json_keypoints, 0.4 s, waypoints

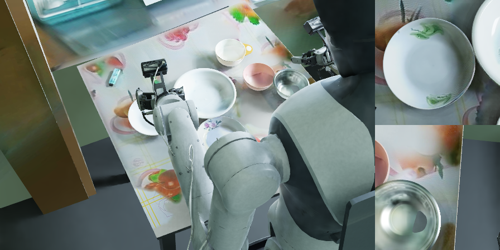R 449 -243 148, 79 12 -60, 14 -99 -1, 121. L 454 256 169, 80 -9 -59, -12 -99 -2, 121. Camera -340 491 1242, 51 -21 -83, -37 -93 0
{"right": {"points": [354.2, -257.3, 220.2, 438.8, -173.3, 148.5, 459.0, -312.4, 147.3]}, "left": {"points": [358.2, 266.0, 240.3, 445.8, 185.8, 168.0, 462.5, 325.4, 170.1]}}

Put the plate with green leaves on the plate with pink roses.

{"left": {"points": [355.7, 284.8, 239.1, 442.8, 210.2, 169.4, 453.7, 329.3, 158.9]}}
